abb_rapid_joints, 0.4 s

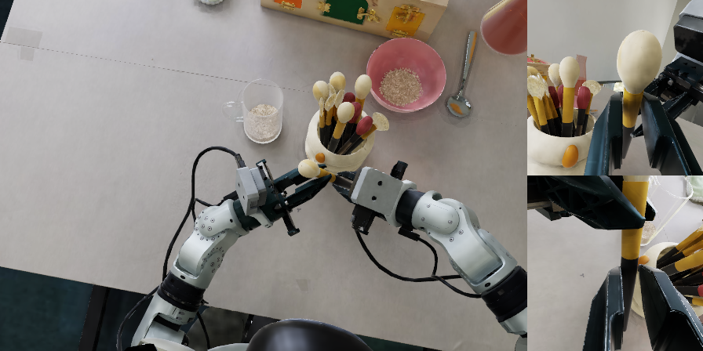R joints -69 -62 61 -13 50 21 29, 304 -9 142, 25 80 -55, 96 -14 23, 12. L joints -11 15 -7 -14 -37 6 -36, 300 25 170, 60 -73 33, -80 -55 24, 13. Camera 91 54 908, 24 6 -97, 25 -97 0
T_ROB_R: MoveAbsJ [-69.2,-61.7,60.6,-12.6,49.6,20.7,29.2], vmax, fine, tool0;
T_ROB_R: g_MoveTo 12.1;
T_ROB_L: MoveAbsJ [-10.6,15.2,-7.4,-14.4,-36.8,6.4,-35.6], vmax, fine, tool0;
T_ROB_L: g_MoveTo 13.0;

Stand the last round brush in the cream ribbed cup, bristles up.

T_ROB_R: MoveAbsJ [-68.9,-62.5,60.4,-13.1,50.0,20.4,29.3], vmax, fine, tool0;
T_ROB_R: g_MoveTo 38.7;
T_ROB_L: MoveAbsJ [-10.6,15.0,-7.6,-14.7,-36.6,6.7,-35.3], vmax, fine, tool0;
T_ROB_L: g_MoveTo 0.0;
